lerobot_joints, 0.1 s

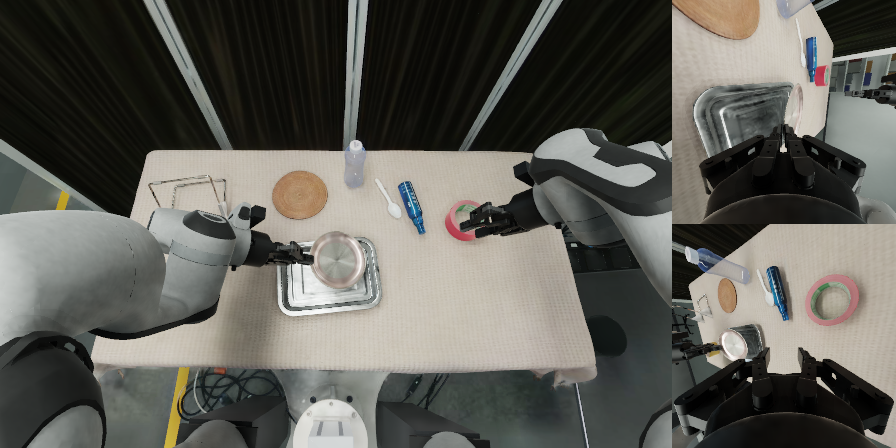R joints -19 7 2 -131 36 122 -84, 485 -294 165, 0 53 -85, -3 -85 -52, 44. L joints 3 9 -6 -147 -77 128 15, 416 82 103, 5 -78 -62, 3 -62 78, 4. Camera 187 3 858, 39 2 -92, 5 -100 0
{"right_j1.pos": -19.4, "right_j2.pos": 6.8, "right_j3.pos": 2.5, "right_j4.pos": -131.2, "right_j5.pos": 36.0, "right_j6.pos": 122.1, "right_j7.pos": -84.1, "right_grip.pos": 52, "left_j1.pos": 2.8, "left_j2.pos": 9.1, "left_j3.pos": -5.7, "left_j4.pos": -146.9, "left_j5.pos": -76.9, "left_j6.pos": 127.9, "left_j7.pos": 15.0, "left_grip.pos": 5}

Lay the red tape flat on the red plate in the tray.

{"right_j1.pos": -17.1, "right_j2.pos": 10.8, "right_j3.pos": 2.0, "right_j4.pos": -126.6, "right_j5.pos": 24.5, "right_j6.pos": 130.3, "right_j7.pos": -74.7, "right_grip.pos": 52, "left_j1.pos": 3.3, "left_j2.pos": 8.9, "left_j3.pos": -5.1, "left_j4.pos": -148.6, "left_j5.pos": -75.3, "left_j6.pos": 128.7, "left_j7.pos": 15.7, "left_grip.pos": 0}
